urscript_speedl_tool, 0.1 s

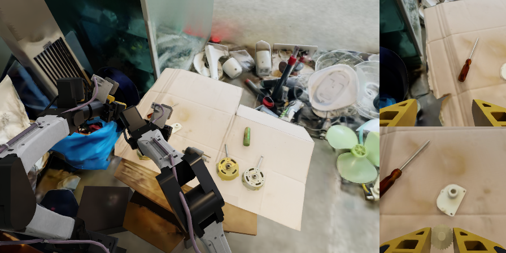R -95 723 448, 29 69 66, 92 0 -40, 17. L -257 637 499, 44 59 68, 83 1 -55, 47. Camera 811, 0 85 53, 100 0 0

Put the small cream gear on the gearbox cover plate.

speedl(in_tool([-0.009, -0.005, 0.031, -0.01, 0.03, 0.05]), a=5) # right
rq_move(221) # right
speedl(in_tool([0.000, 0.000, 0.000, 0.00, 0.00, 0.00]), a=5) # left
rq_move(127) # left
